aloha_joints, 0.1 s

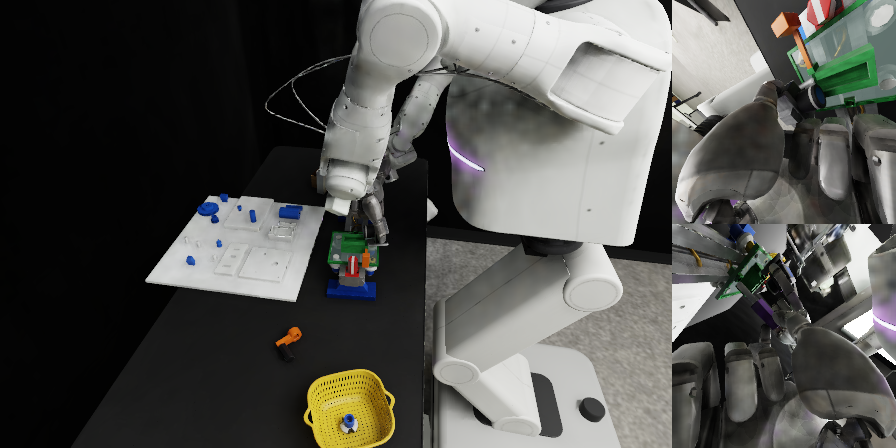R joints 80 -54 -31 100 -64 -36 25, 338 -21 176, -12 90 -42, -98 -18 -10, 13, tips -42 -84 194, -41 -104 195, -24 -78 97, -5 -82 91, 16 -87 80. L joints 121 -10 -68 99 -90 -19 22, 294 89 135, -21 24 -95, 21 -93 -29, 58, tips -52 63 200, -52 136 200, -25 77 99, -5 79 94, 14 83 85. Camera 247 833 733, 15 -78 -61, -98 -19 0
[2.113, -0.168, -1.189, 1.720, -1.570, -0.339, 0.376, 0.62, -0.052, 0.063, 0.200, -0.052, 0.136, 0.200, -0.025, 0.077, 0.099, -0.005, 0.079, 0.094, 0.014, 0.083, 0.085, 1.388, -0.944, -0.536, 1.753, -1.111, -0.636, 0.443, 0.14, -0.042, -0.084, 0.194, -0.041, -0.104, 0.195, -0.024, -0.078, 0.097, -0.005, -0.082, 0.091, 0.016, -0.087, 0.080]

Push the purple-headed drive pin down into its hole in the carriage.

[2.114, -0.169, -1.188, 1.728, -1.571, -0.339, 0.370, 0.16, -0.052, 0.063, 0.200, -0.052, 0.136, 0.200, -0.025, 0.077, 0.099, -0.005, 0.079, 0.094, 0.014, 0.083, 0.084, 1.388, -0.944, -0.536, 1.753, -1.112, -0.636, 0.443, 0.00, -0.042, -0.084, 0.194, -0.041, -0.104, 0.195, -0.024, -0.078, 0.097, -0.005, -0.082, 0.092, 0.016, -0.087, 0.080]
